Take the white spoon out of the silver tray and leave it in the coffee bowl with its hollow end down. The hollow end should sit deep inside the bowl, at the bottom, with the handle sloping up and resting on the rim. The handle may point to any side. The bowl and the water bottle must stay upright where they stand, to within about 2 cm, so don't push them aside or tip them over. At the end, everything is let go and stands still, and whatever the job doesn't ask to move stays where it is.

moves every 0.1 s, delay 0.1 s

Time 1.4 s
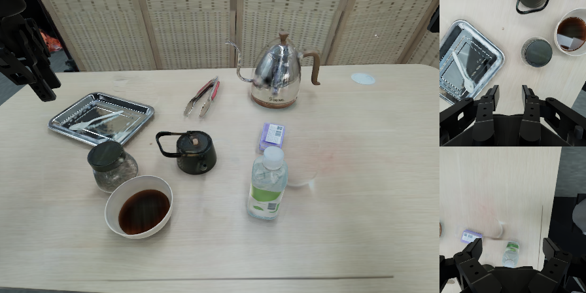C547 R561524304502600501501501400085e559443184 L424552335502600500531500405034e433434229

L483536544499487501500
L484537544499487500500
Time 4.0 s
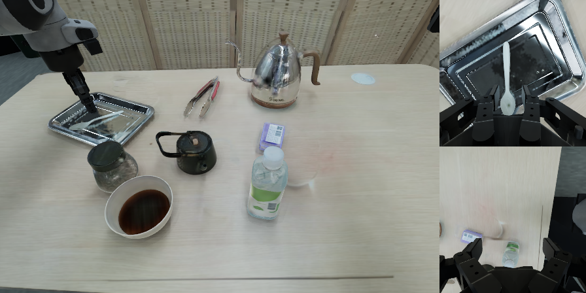C547 R561524304502600501501501400085e559443184 L410586370501600499559499420034e428455276

L499505502
L499503502
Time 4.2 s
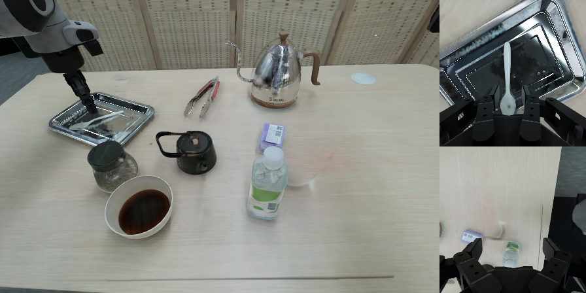C547 R561524304502600501501501400085e559443184 L410587370501600499560499420034e428455276

hold
hold
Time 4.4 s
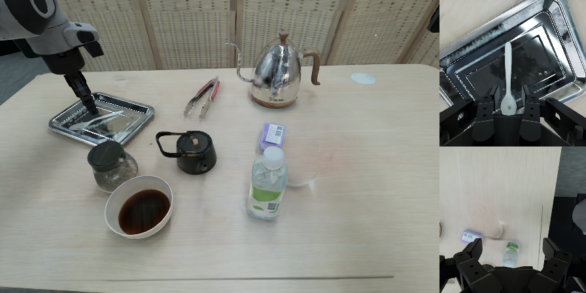C547 R561524304502600501501501400085e559443184 L410588370501600499560499420034e428456277

hold
hold
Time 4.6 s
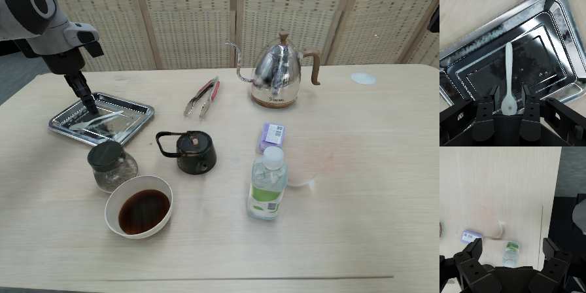C547 R561524304502600501501501400085e559443184 L410588371501600499561499420034e428456277

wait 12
L501502499
L502504500
L503507501
L503510502
L504513503
L505515504
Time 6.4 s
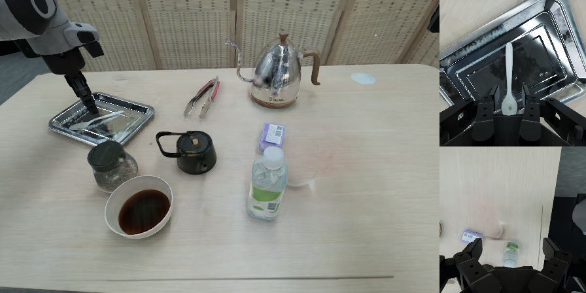C547 R561524304502600501501501400085e559443184 L410588371501600499561499420034e428456277

L505516505
L506515506
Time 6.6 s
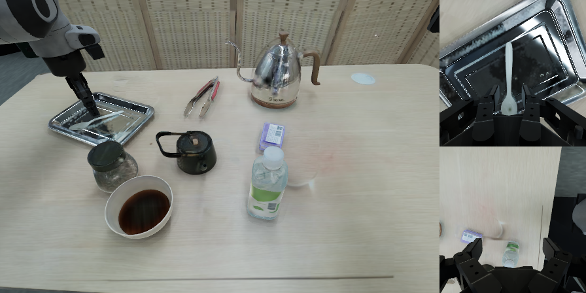C547 R561524304502600501501501400085e559443184 L410590370501600499560499420034e427457278

L506515507
L507514508
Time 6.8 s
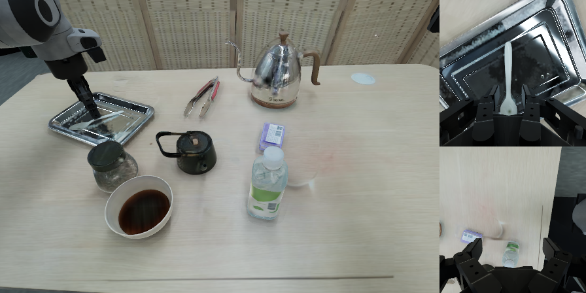C547 R561524304502600501501501400085e559443184 L410591370501600499560499420034e428457279

L507514509
L507514510
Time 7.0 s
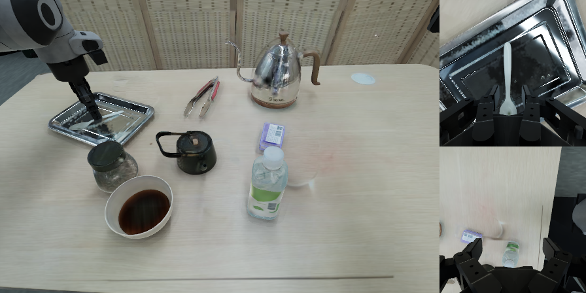C547 R561524304502600501501501400085e559443184 L410593370500600499560499420034e428458279

L507515511
L507515511
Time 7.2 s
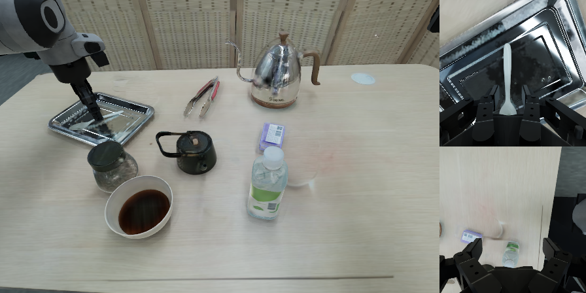C547 R561524304502600501501501400085e559443184 L411594371500600499560499420034e428459280

L506515511
L506513509
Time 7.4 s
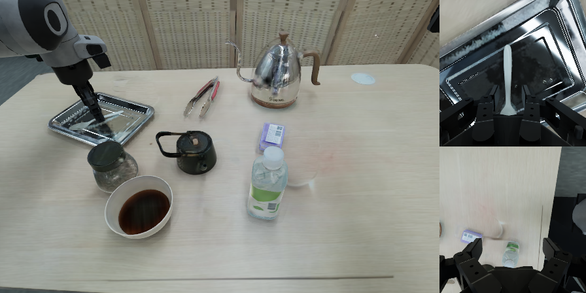C547 R561524304502600501501501400085e559443184 L411596371500600499560499420034e428460281

L505512509
L505511508
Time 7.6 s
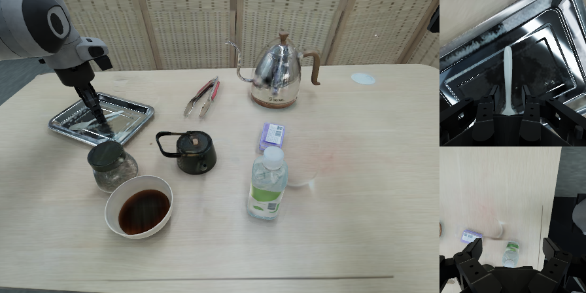C547 R561524304502600501501501400085e559443184 L411597372500600499560499420034e428460282

L505510508
L505511507
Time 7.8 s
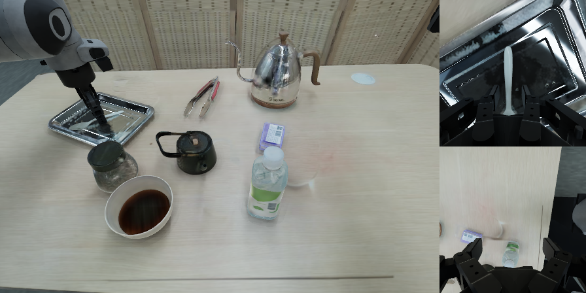C547 R561524304502600501501501400085e559443184 L411597372500600499560499420034e428461282

L505511507
L505512507
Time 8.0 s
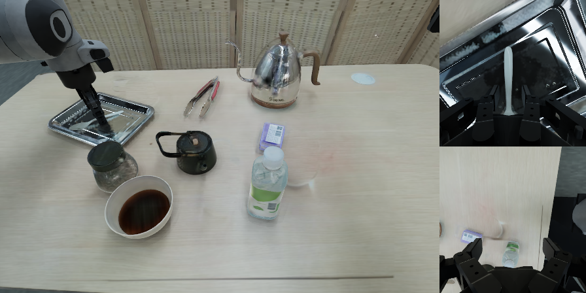C547 R561524304502600501501501400085e559443184 L411598372500600499560499420034e428461282

L505513507
L505515507
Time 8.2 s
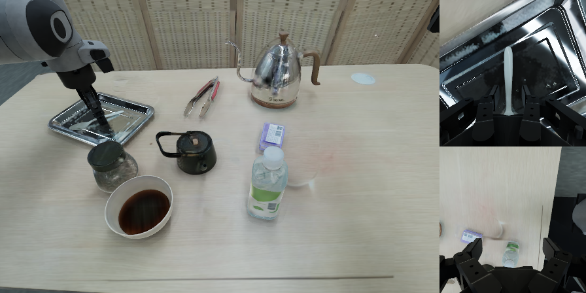C547 R561524304502600501501501400085e559443184 L411598372500600499560499420034e428461283

L505517506
L500500500
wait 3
L500499500
L500497500
L500497500
L500497500
L500497500
L501497500
L501498500
hold
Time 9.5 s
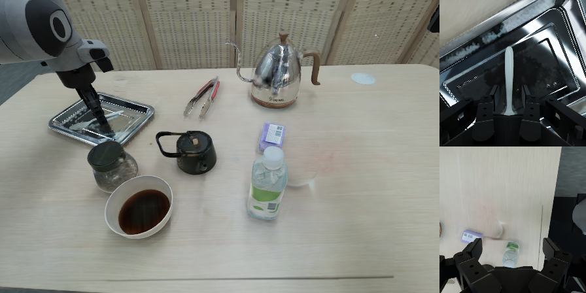C547 R561524304502600501501501400085e559443184 L411598372501600500561499420034e428461282

hold
hold
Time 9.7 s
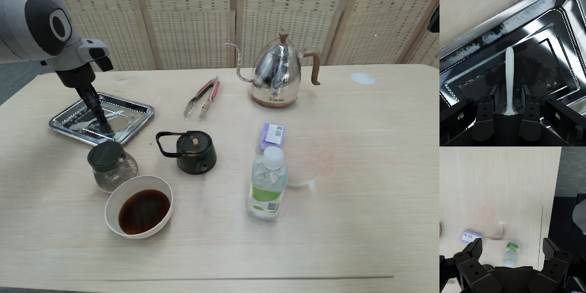C547 R561524304502600501501501400085e559443184 L411597372501600500561499420034e428461282

hold
hold
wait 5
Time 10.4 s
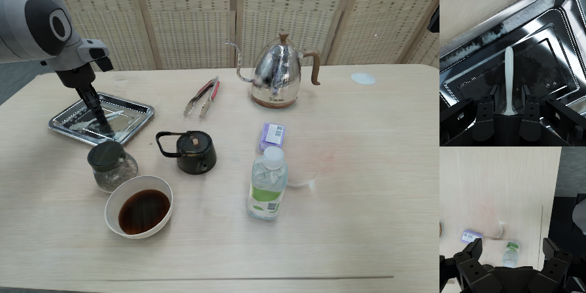C547 R561524304502600501501501400085e559443184 L411598372501600499561499420034e428461282

hold
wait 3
L499499500500500500466
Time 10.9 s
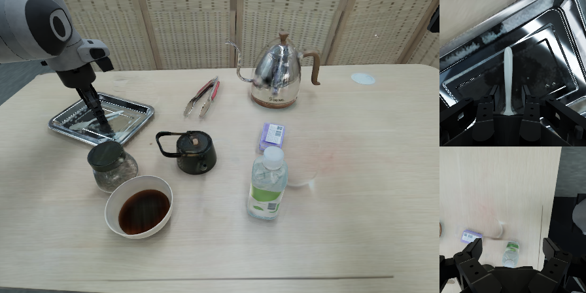C547 R561524304502600501501501400085e559443184 L411598372501600499561499420034e428461282

L499499500500500500466
L499499500500500500470
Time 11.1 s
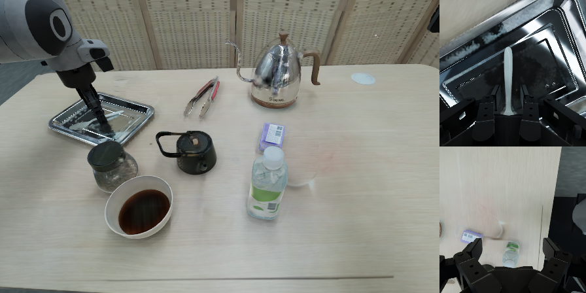C547 R561524304502600501501501400085e559443184 L411598372501600499561499420026e428461282

L499500500500500500479
L499500500500500500489
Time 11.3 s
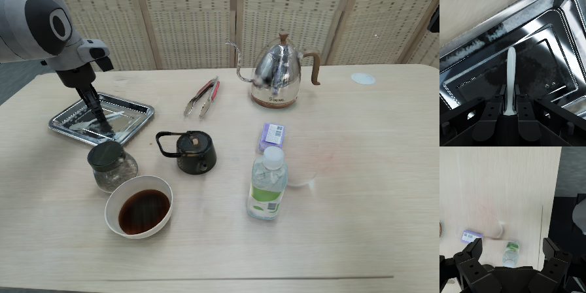C547 R561524304502600501501501400085e559443184 L411597372501600499561499420010e428461282

L499500500500500500491
L500500500500500500491
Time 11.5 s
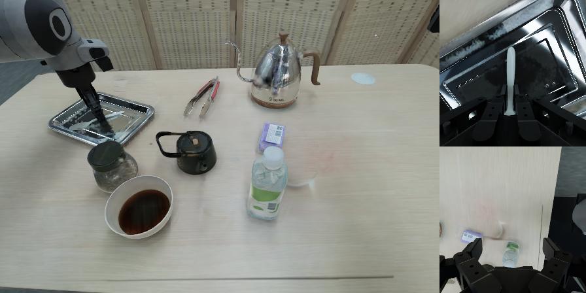C547 R561524304502600501501501400085e559443184 L411597372501600499560499420009e428461282

L500500500500501500491
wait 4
L500490500
L500479500
